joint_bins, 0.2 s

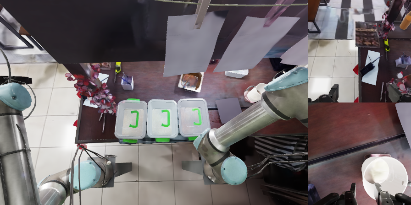R joints 35 -59 94 -124 -89 -38, 478 -766 154, 1 3 -100, 29 96 3, 36. L joints 110 -114 107 -109 -99 -163, 366 557 523, 46 -1 -89, 0 -100 1, 88. Camera 47 20 1094, 35 0 -94, -2 -100 0

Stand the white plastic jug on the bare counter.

127 129 131 124 128 127 105 128 128 128 128 128 128 255
